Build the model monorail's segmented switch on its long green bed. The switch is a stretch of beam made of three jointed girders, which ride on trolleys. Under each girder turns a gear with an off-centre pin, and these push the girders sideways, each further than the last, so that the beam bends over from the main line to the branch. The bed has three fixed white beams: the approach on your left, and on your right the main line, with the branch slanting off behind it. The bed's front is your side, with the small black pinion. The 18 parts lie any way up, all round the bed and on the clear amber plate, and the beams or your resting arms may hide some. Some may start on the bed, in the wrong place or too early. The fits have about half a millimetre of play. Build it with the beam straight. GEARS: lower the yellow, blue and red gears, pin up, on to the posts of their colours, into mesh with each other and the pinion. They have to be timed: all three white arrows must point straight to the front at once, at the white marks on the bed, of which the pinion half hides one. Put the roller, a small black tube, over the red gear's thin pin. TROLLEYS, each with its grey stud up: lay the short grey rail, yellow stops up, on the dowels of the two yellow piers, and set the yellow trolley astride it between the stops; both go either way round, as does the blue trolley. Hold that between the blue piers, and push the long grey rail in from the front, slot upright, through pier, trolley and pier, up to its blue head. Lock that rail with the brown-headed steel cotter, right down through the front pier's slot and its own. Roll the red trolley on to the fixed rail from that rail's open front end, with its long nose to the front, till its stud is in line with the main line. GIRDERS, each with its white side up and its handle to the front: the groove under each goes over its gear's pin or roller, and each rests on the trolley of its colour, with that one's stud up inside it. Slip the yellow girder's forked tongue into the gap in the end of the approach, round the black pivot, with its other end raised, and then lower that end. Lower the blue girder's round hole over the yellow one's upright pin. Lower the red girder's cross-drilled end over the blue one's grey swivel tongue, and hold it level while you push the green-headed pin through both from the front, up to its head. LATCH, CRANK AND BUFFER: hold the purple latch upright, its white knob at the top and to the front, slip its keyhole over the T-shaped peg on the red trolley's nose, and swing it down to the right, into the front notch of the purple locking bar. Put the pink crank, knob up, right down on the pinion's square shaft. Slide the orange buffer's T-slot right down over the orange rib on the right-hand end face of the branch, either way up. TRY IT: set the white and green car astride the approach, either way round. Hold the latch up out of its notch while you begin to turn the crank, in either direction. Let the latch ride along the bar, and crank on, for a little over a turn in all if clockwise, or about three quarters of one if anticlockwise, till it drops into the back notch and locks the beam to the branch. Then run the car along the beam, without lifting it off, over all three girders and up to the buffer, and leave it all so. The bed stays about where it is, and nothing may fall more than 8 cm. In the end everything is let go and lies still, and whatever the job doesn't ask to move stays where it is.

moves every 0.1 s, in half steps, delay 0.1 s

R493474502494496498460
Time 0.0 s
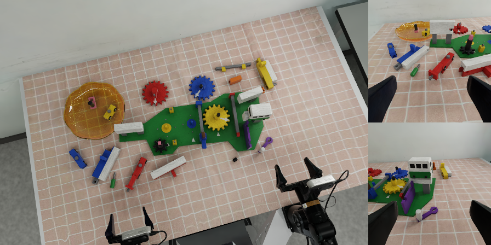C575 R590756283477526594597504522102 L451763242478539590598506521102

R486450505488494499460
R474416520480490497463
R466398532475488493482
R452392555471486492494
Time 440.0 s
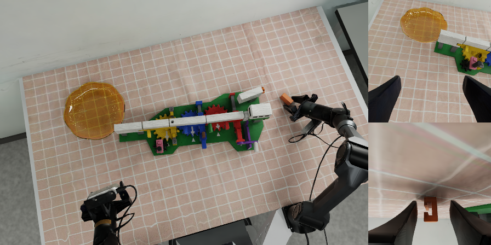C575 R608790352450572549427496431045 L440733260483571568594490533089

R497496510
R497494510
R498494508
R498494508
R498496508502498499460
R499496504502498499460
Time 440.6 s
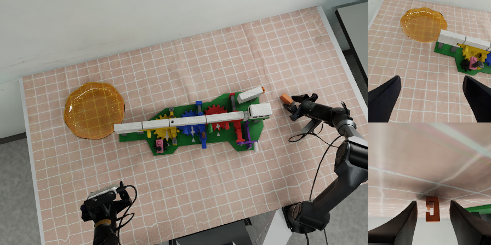C575 R608789353451572550427498431030 L440733260483571568594490533089

R499498502502498501471
R500500500500498500484
R500500500500500500484
R498500499500500500484
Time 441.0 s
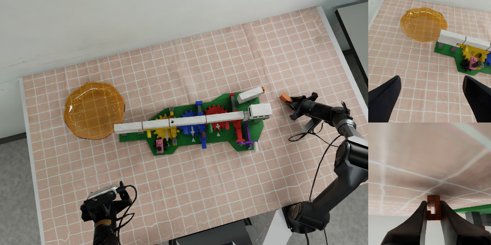C575 R608789354451571550428499431017 L440733260483571568594490533089

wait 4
R498472499
R498444499
R489424501510482486490
R479412502519464474490
R471420500527450462490
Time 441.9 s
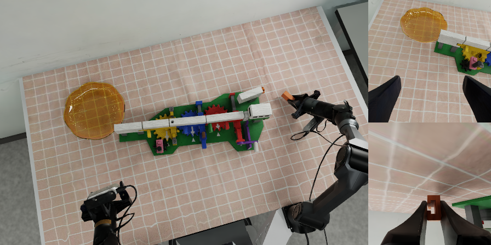C575 R608782354452572550430503429017 L440733260483571568594490533089

R468430497530442456490
R468436497531438453490
R469438498534438451490
R471436498534438449490
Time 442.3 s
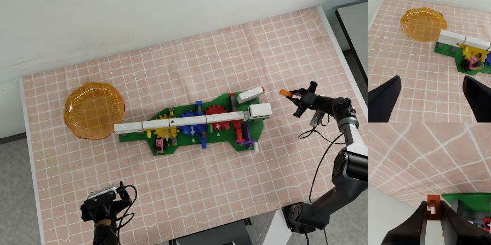C575 R601771354455576547463532413017 L440733260483571568594490533089

R473436499534438449490
R476434498535440447490
R476434498535440447490
R478436498535440447490
